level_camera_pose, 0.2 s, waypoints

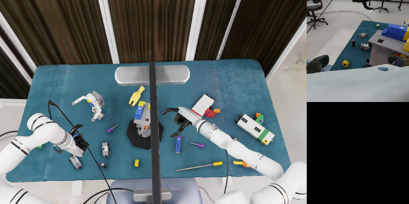R 58 1000 449, -91 31 -28, -31 -2 95, 100, tips -15 71 142, -23 157 148, -24 69 86, -40 74 74, -55 78 62. L -314 982 416, 20 41 89, -15 91 -39, 48, tips -11 88 129, 3 131 152, 10 72 83, 28 75 80, 45 79 71. Camera 1238, -1 87 49, 100 1 0
R514750362409531472469498595100t500500500i500500500m500500500r500500500l500500500 L421746354520541589485591461048t500500500i500500500m500500500r500500500l500500500

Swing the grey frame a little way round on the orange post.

R515749359412531464462498592106 L421746354520541589485591461054t500501499
